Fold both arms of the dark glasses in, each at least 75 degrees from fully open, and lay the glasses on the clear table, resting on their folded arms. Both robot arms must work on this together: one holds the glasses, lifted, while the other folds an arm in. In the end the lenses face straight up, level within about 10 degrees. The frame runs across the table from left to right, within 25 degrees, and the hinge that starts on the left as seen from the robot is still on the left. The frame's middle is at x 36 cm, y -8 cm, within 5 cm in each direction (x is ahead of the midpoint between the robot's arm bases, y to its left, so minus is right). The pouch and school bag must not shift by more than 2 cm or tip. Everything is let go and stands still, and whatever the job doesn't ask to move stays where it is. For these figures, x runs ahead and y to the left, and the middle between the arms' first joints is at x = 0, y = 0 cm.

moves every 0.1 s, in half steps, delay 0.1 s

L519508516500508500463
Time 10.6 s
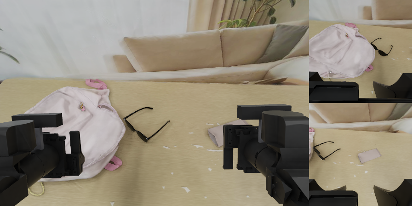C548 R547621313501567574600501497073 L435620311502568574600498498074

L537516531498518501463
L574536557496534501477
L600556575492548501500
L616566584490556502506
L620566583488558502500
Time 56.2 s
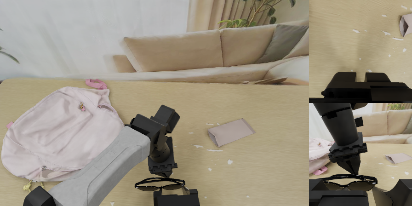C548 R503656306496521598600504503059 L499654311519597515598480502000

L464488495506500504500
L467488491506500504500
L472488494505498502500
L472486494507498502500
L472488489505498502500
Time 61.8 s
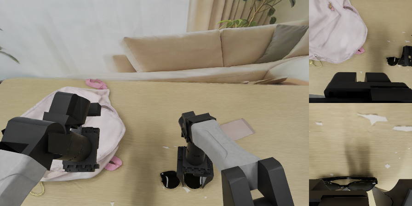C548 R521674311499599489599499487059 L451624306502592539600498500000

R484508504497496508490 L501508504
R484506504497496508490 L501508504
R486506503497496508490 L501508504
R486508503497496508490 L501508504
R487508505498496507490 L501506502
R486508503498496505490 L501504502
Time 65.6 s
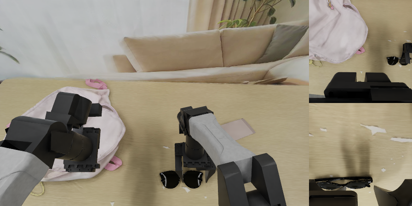C548 R523672314504599487600496495074 L451625306501593538600499500000

R495522498497494499500
R497524497497494499500
R496526495497496497500
R496528491495496498500
R498530488492496497500
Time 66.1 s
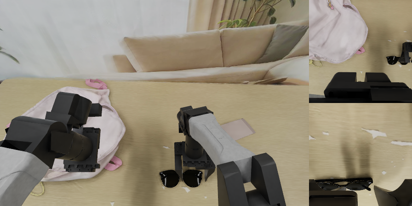C548 R522673316503599489600496495074 L451625306501593538600499500000

R497532486492496497500
R497536486492496497500
R500500500500500500500
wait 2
R496502500
R496488500
R497474499
R496448501509500501500
R496424506517498500500
R497402503530498501500
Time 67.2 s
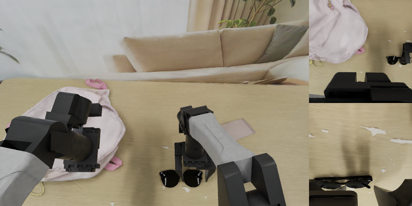C548 R523671314504599488600496495074 L451625306501593538600499500000

R496386501543498501500
R495398493543498501500
R494422485533498498500
R495462482516498498500
R499488485506500498500
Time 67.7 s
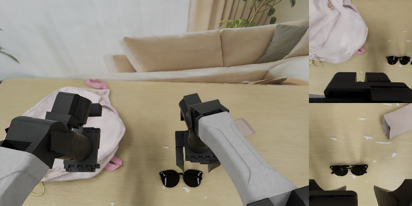C548 R523652315503599512600498495074 L451625306501593538600499500000

R498498490
R498496490
R497494493
R497494493
R497492493
R497492493
R497492493
R497492493
R497492493
R496492495
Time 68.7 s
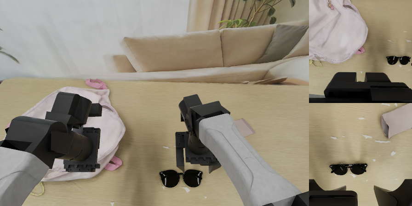C548 R523653314503599512600497495074 L451625306501593538600499500000

R497492497
R497496499
hold
hold
hold
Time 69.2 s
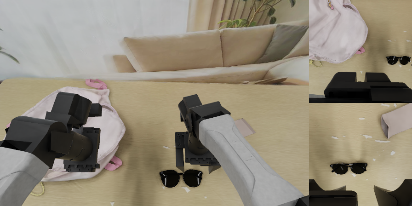C548 R523652314503599513600497495074 L451625306501593538600499500000

hold
hold
hold
hold
hold
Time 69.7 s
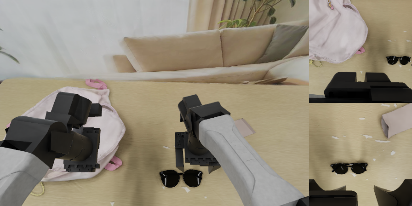C548 R522652314503599513600497495074 L451625306501593538600499500000

hold
hold
hold
hold
hold
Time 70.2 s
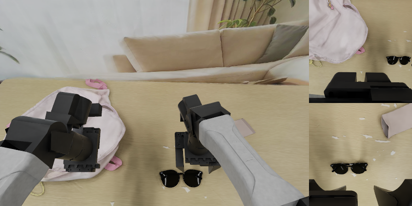C548 R522652314503599513600497495074 L451625306501593538600499500000

done
